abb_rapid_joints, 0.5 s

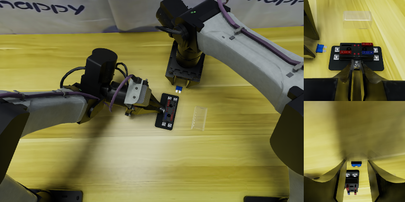R joints 35 133 108 -64 2 47, 339 -48 16, 3 -1 -100, -22 -98 0, 37. L joints -26 114 44 29 70 39, 257 11 23, -19 -95 -22, -98 20 1, 10. Camera 138 16 605, 23 3 -97, 3 -100 -2
T_ROB_R: MoveAbsJ [34.5,132.7,108.2,-64.3,1.5,47.4], vmax, fine, tool0;
T_ROB_R: g_MoveTo 36.8;
T_ROB_L: MoveAbsJ [-26.4,114.2,44.0,28.8,70.4,39.2], vmax, fine, tool0;
T_ROB_L: g_MoveTo 10.0;

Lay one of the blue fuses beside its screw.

T_ROB_R: MoveAbsJ [34.6,132.1,110.7,-67.4,1.3,46.8], vmax, fine, tool0;
T_ROB_R: g_MoveTo 38.4;
T_ROB_L: MoveAbsJ [-26.4,114.8,43.3,28.2,67.9,38.5], vmax, fine, tool0;
T_ROB_L: g_MoveTo 0.0;
